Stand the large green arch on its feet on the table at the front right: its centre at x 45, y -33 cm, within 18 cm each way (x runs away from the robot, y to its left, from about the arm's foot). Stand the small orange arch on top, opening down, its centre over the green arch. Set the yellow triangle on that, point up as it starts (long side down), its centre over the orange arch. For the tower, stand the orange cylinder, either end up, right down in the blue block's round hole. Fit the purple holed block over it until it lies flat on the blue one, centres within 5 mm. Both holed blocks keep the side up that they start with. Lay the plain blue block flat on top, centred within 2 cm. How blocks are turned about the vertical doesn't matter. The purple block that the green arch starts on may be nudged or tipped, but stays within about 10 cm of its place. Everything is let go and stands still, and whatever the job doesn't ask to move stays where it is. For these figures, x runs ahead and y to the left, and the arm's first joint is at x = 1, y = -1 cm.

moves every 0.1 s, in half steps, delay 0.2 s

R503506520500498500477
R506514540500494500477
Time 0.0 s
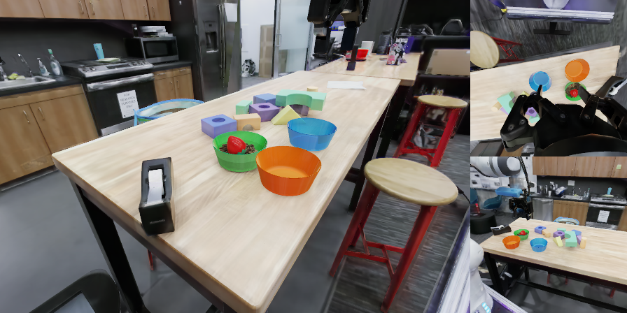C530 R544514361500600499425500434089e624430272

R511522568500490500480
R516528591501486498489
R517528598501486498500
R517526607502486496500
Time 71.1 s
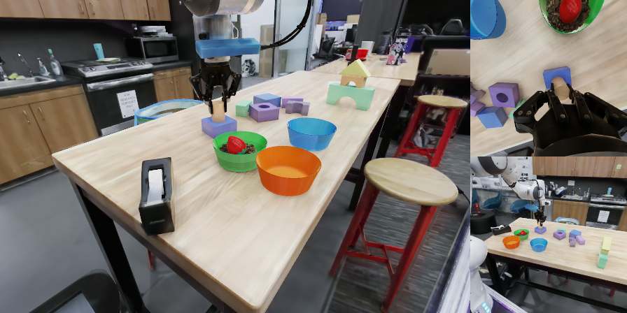C530 R488553404501600500407501463036e566442325

R498512495
R498508495
R498504495
R498504495
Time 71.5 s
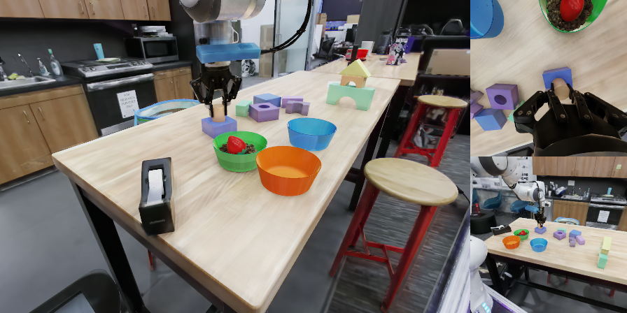C530 R488555404501600501407501463036e565443325

R498502495
R500502496
R500500496
R500500496
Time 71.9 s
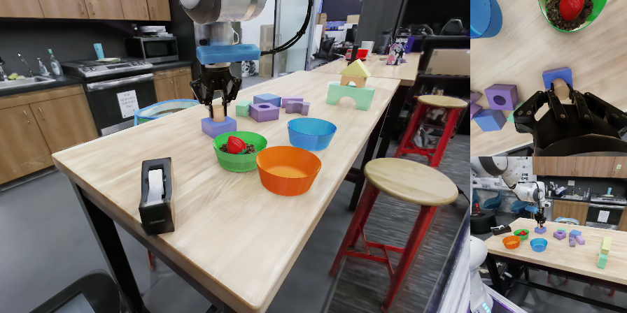C530 R488555404501600501407501463036e565443325

R501498494
R503498495
R503498495
R502498496
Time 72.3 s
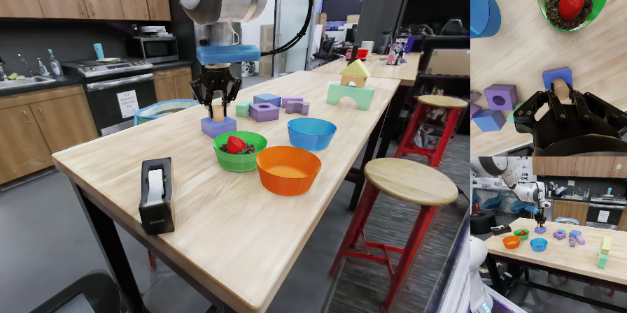C530 R488555404500600501407500463036e566443325

R504498497
hold
hold
hold
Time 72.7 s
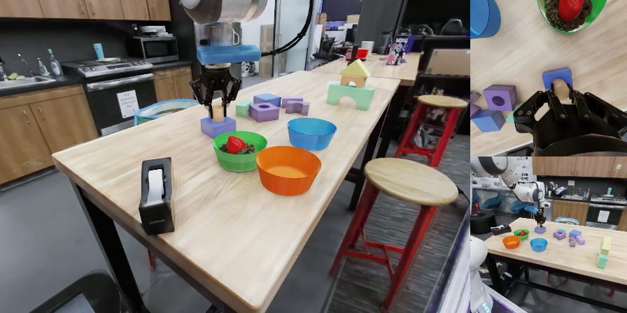C530 R488555403500600501407500463036e566443325

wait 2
R502498501500502500532
R502498501500502500532
R500498500500502500532
R500498500500500500524
R497498501500500500516
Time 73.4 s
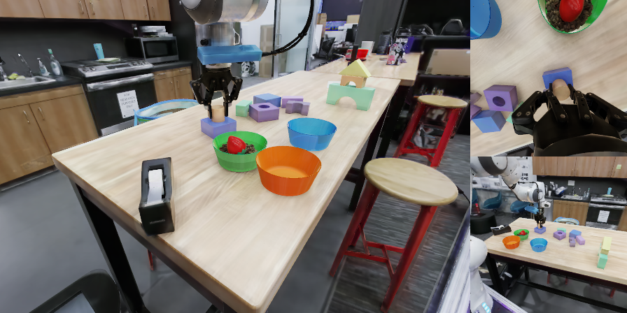C530 R488555403500600501407500463048e566442325

R497498501500500500507
hold
hold
R500472500
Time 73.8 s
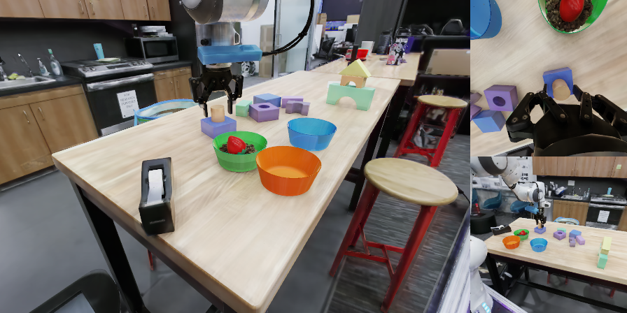C530 R488555403500600501407500463068e566442325

R499442502
R523412520
R545392538
R566424559499502497521
R578462570499502497521
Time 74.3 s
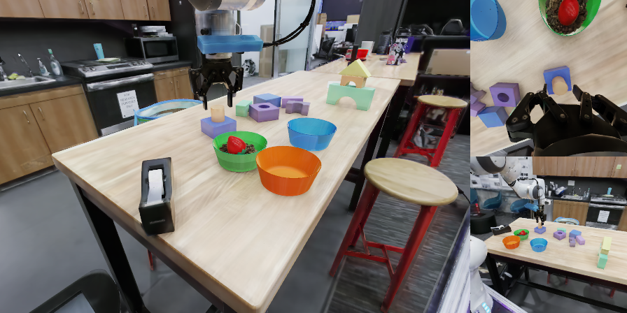C530 R489548404499600501407499463068e569440324

R580502571498500495519
R557520554498500495510
R553530549
R552536551
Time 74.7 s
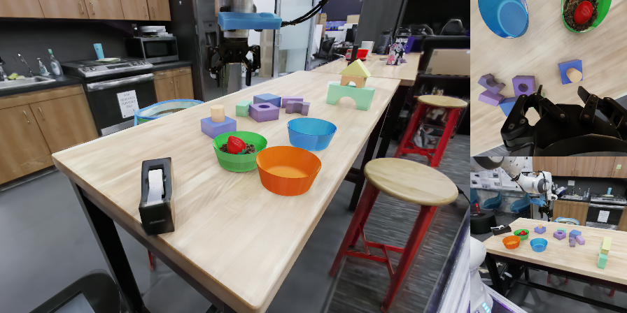C530 R500540413498600501406499465088e574438324

R561538560
R550534555
R552536560
R547534560
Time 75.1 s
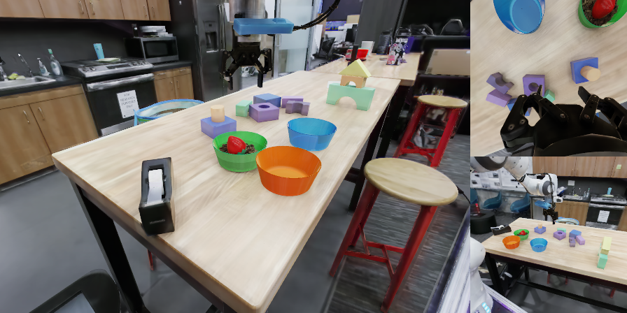C530 R509543419500600499406500465089e575439326

R544534561
R539532558
R528528549
R518528542
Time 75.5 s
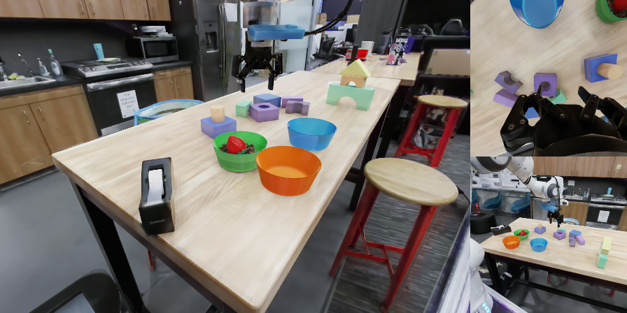C530 R518546426500600499406500465089e576440329

R511530538503500499500
R506530535
R505530532
R504528534
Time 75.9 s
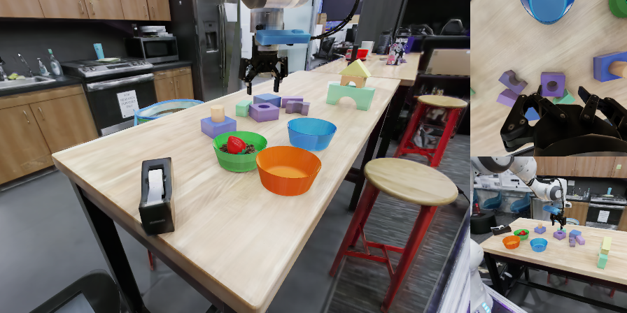C530 R522549429500600498406499465089e576441331

R504526534
R507526533
R505524532
R502520530
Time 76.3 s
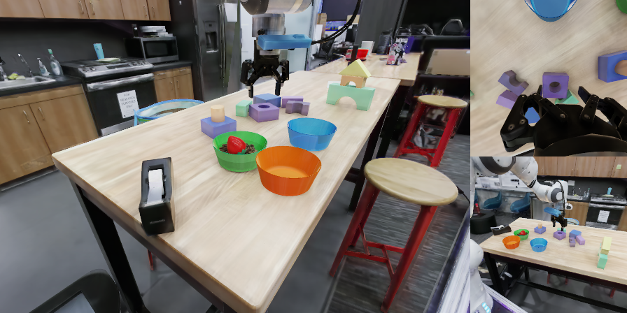C530 R523552430500600498406499466089e575442332

R499516527
R496512525
R496510525
R496510525
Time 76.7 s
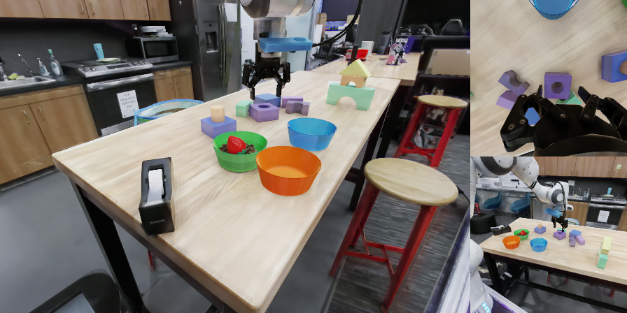C530 R524553431500600498406499466089e575442333

R496510525
R495510522
R496508516
R495506509
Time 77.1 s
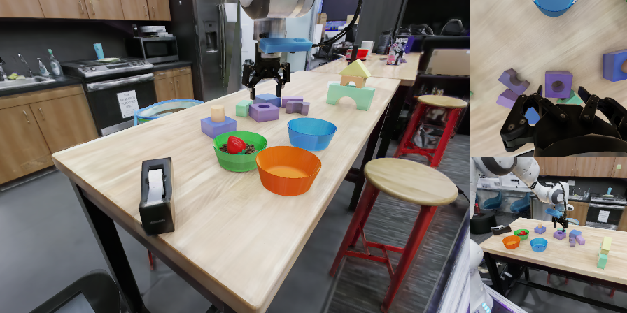C530 R524554432500600499406500466089e575443334

R496502503
hold
R499496497
R500496496
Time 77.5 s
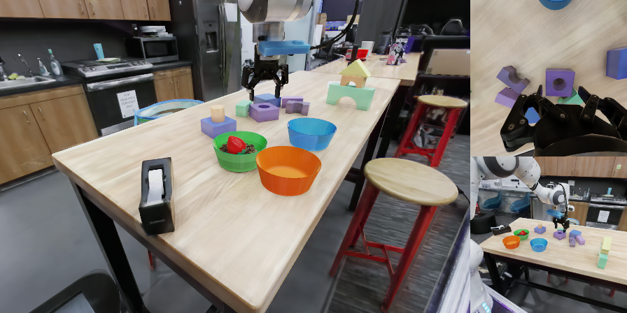C530 R524555434500600500406500465089e574444335

R502498496
R502498496
R502498496
R502498496
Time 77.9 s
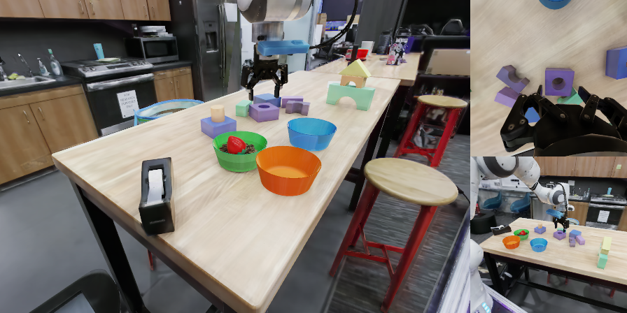C530 R523555434500600500406500465089e573445335

R502498496
R502498496
R501512498
R500524500
R500536500
R500542500
R500542500
R500532500
R500528500
R499524497
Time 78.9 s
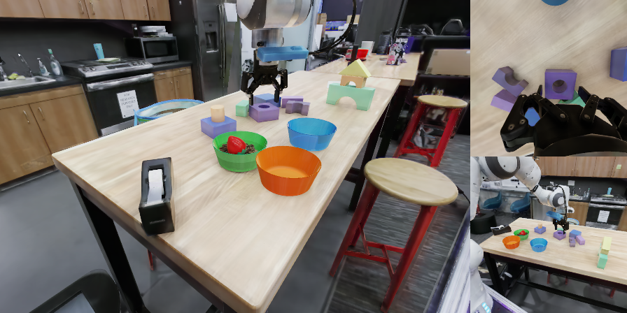C530 R524559434501600499406500466089e572446336

R499526497
R500528496
R500526496
R500520496
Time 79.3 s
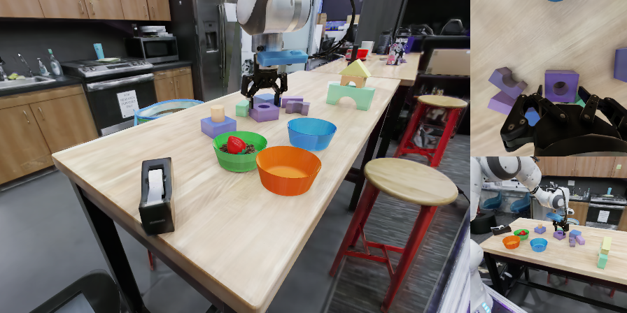C530 R524562435501600499406501466089e572447337

R497516496
R497512496
R497510496
R497510496
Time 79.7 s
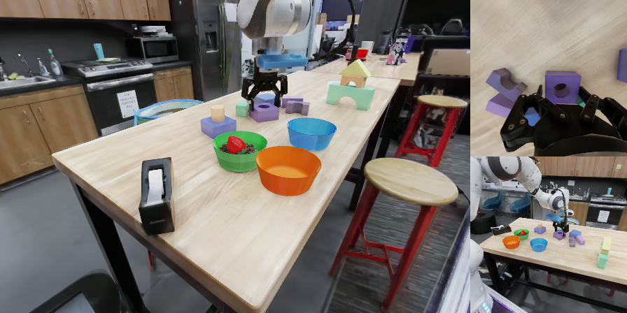C530 R524563434501600499406501466089e571447337

R497510496
R497508496
R497506496
hold
hold
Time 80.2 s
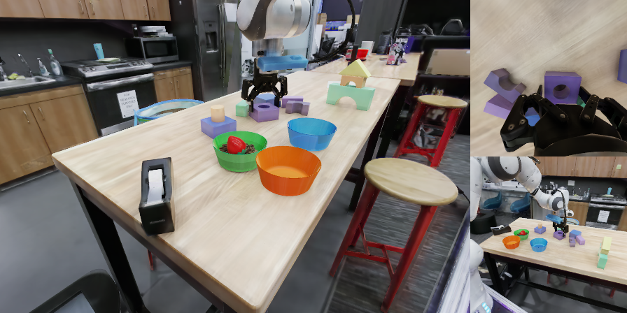C530 R524564434501600500406501465089e571447337

hold
hold
hold
hold
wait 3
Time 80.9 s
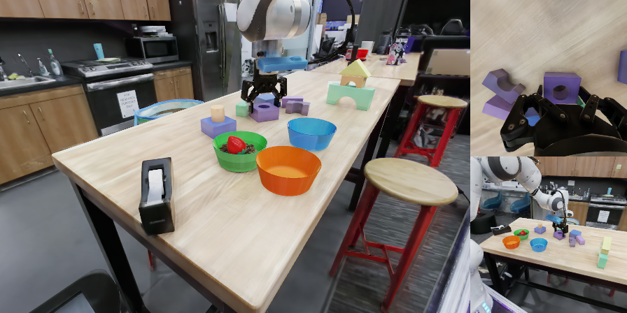C530 R524565434500600500406500465089e571447337

hold
hold
R499498502500500500460
R499498502500500500460
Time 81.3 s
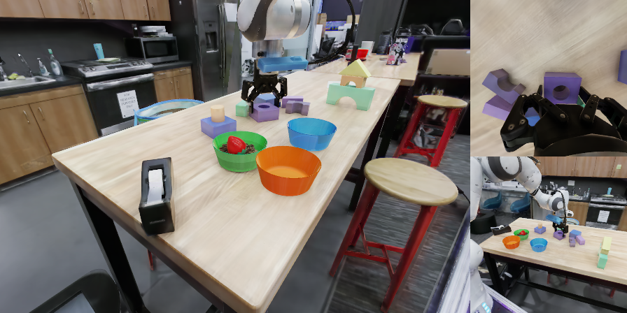C530 R524565434500600500406500465089e572447338

R499496502500500500460
R499496502500500500460
R503478499500500500460
R505458496500500500460
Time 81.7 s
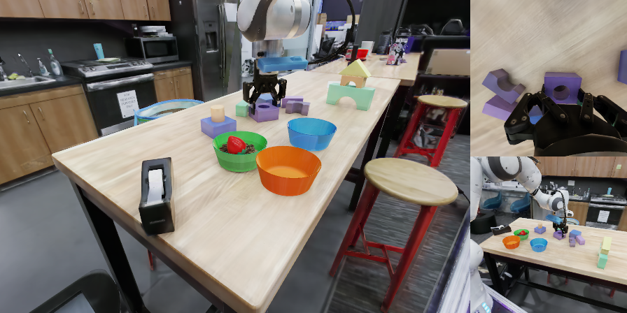C530 R524565434500600500406500465074e572447338

R505438496500500500460
R506424494
R500412484
R495406477
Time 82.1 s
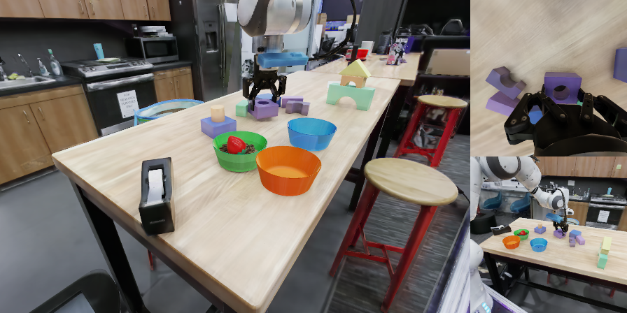C530 R523561435499600501406499465074e573446336

R475418462496500495490
R458434448497500494490
R446448436498502492490
R460468448499504490490
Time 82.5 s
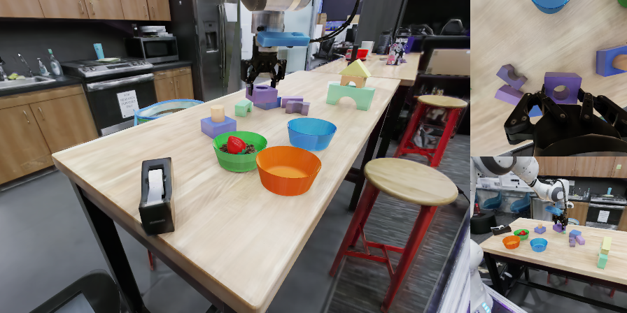C530 R520548432496600500407497464074e575442333

R458474448499504490490
R458476448499504490490
R450474441500504491490
R462478452500504491490
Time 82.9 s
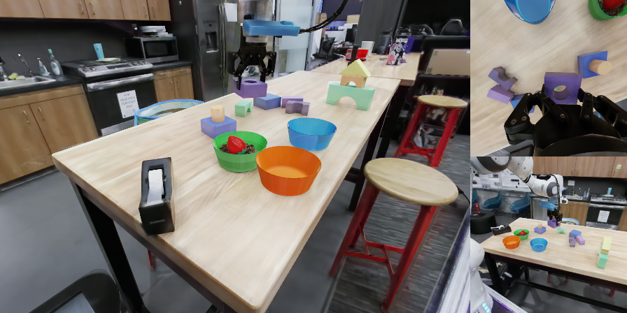C530 R511543425496600499407496464074e575440329

R460476448500504491490
R459474446500504491490
R450472441501506489490
R464476453501506489490
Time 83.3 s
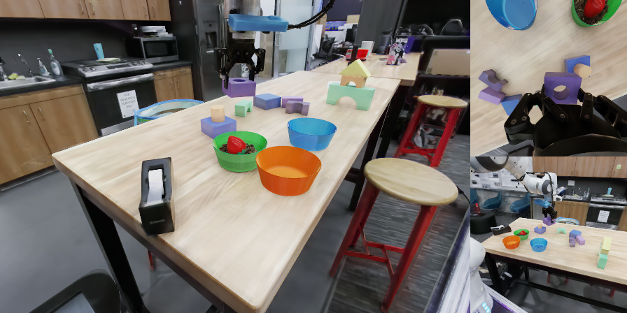C530 R502540417496600499407496463074e574439326

R461480451501504489490
R463484455500504491490
R464488458500504491490
R466490461500506491490
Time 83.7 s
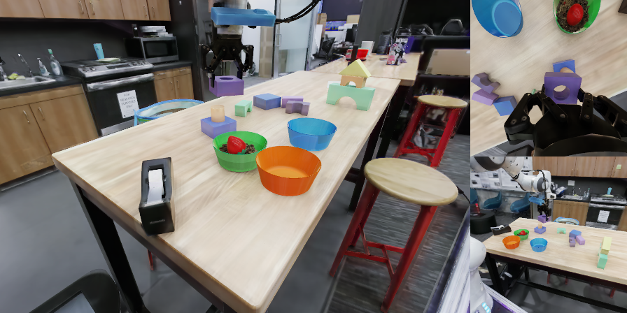C530 R493538410496600499407496463074e572439324

R480492473501506489490
R492504485501506489490
R503516495501504489490
R507524499501504489490
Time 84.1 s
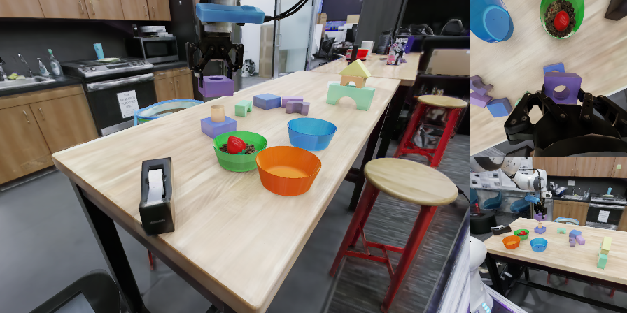C530 R487537404496600498407496463074e571439323

R509528500501504489490
R509530500503504490490
R506530501502504492490
R505528503504504493490
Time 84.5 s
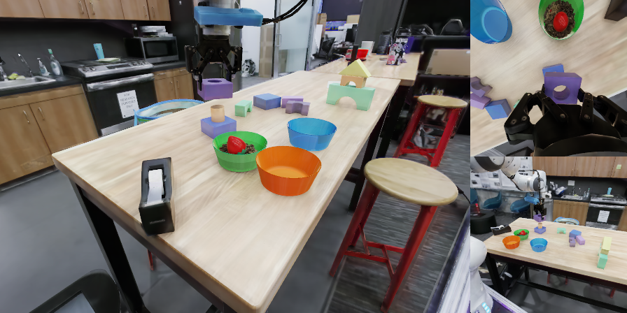C530 R487539403497600498407496464074e570439323

R505526503504504493490
R504522502506504494490
R504516502506504494490
R504512502505504496490
